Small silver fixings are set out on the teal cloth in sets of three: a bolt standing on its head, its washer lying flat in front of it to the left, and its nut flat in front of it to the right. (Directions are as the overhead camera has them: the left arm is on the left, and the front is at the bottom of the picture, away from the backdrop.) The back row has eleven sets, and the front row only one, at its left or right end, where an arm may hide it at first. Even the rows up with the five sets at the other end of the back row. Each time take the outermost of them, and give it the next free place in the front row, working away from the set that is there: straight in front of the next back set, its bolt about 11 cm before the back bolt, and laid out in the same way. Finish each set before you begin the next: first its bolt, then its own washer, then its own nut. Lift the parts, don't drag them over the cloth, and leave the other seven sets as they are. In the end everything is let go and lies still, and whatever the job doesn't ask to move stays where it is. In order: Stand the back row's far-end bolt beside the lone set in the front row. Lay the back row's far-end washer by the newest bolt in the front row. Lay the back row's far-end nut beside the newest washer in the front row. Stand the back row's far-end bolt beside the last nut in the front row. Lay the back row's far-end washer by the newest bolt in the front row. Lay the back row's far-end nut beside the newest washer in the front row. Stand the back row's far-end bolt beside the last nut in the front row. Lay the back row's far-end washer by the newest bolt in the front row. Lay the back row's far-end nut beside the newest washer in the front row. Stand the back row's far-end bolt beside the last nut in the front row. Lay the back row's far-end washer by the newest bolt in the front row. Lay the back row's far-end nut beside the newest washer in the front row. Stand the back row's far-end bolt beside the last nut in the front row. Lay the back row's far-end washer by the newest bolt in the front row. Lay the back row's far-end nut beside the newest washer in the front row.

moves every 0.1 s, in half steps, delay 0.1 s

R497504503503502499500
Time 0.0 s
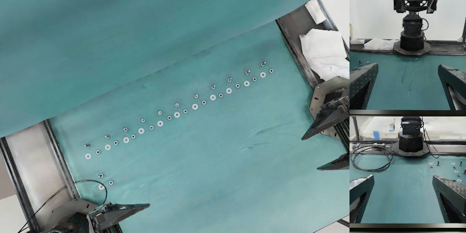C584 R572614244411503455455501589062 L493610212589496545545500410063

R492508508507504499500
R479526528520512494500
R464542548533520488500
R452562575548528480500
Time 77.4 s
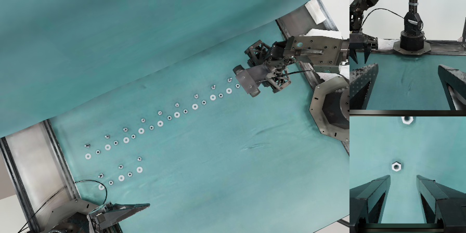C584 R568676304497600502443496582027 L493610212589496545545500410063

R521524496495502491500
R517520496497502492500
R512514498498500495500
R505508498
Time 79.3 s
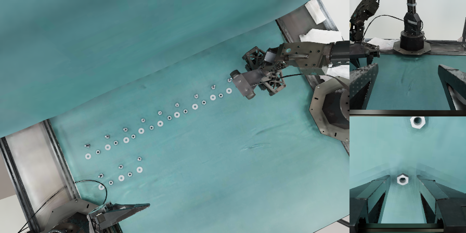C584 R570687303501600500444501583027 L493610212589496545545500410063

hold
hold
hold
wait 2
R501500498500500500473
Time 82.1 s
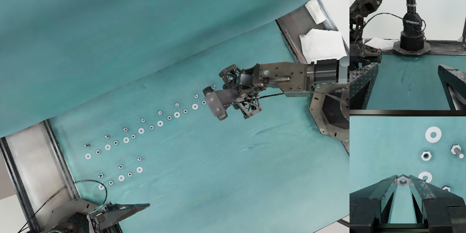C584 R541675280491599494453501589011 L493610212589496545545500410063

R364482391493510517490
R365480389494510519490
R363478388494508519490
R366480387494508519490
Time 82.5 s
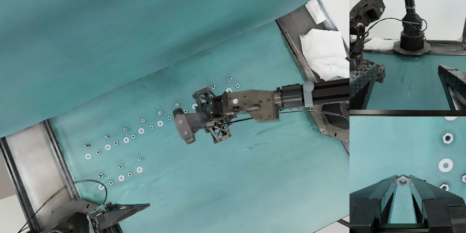C584 R521675264484598492460501592011 L493610212589496545545500410063

R366478387494508519490
R365476389496508520490
R367474385496508520490
R378470395496508520490
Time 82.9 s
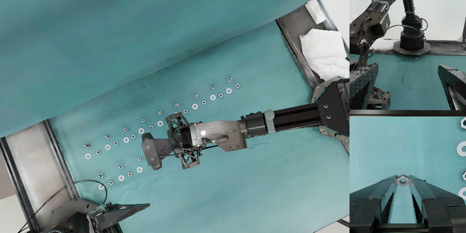C584 R499676246476597490467501594011 L493610212589496545545500410063

R391466405496508520490
R419468430497504516490
R444470449498502514490
R465470470497500512490
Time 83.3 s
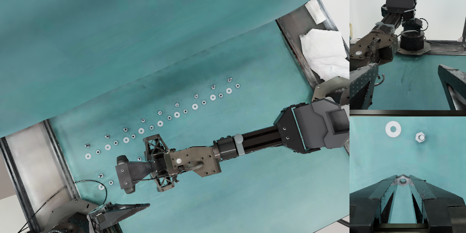C584 R483677233470595490471500596011 L493610212589496545545500410063

R480470480498500510490
R486466487499500508490
R489464486499500508490
R490464487499500508490
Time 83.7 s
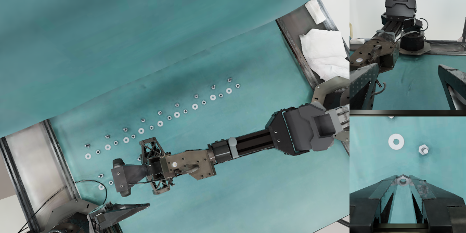C584 R481678231469595491472500596011 L493610212589496545545500410063

R490462487498500510490
R492462488499500508490
R492462488499498508490
R494478489499498508490
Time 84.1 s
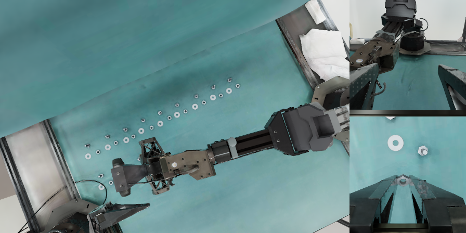C584 R480678231468594491472500596011 L493610212589496545545500410063

R493498491497498507490
R496516494
R499526497
R499526497
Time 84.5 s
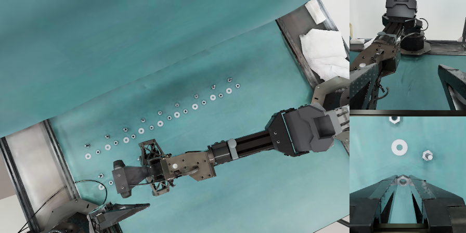C584 R480680230466593490472500596011 L493610212589496545545500410063

R498528499
R499522502
R503522499
R504520500
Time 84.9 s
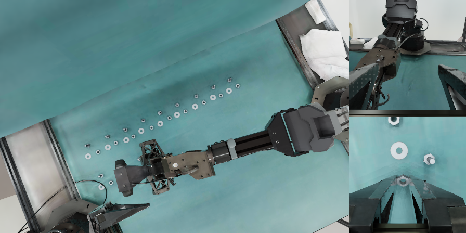C584 R479683230464593489472500596011 L493610212589496545545500410063

R504520502
R504514500
R504514500
R504512502
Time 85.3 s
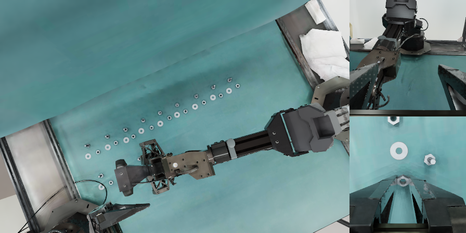C584 R479684230464593489472500596011 L493610212589496545545500410063

R504510502
R503510499501500498514
R502508501501500498511
R500504500501500498508
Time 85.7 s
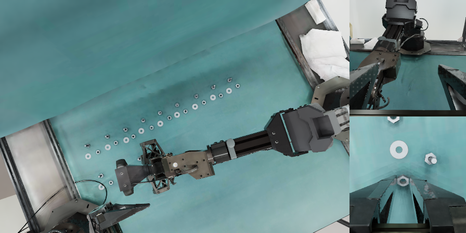C584 R480685230465593489472500596016 L493610212589496545545500410063

hold
R498496499
R498492499
R496492498
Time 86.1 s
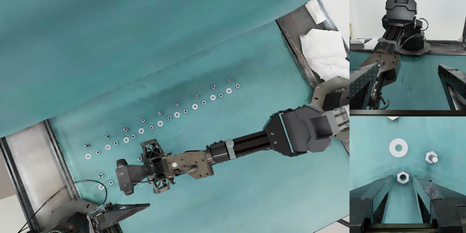C584 R480686230466593490472500596021 L493610212589496545545500410063

R497494501
hold
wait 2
R500490500
R499480502
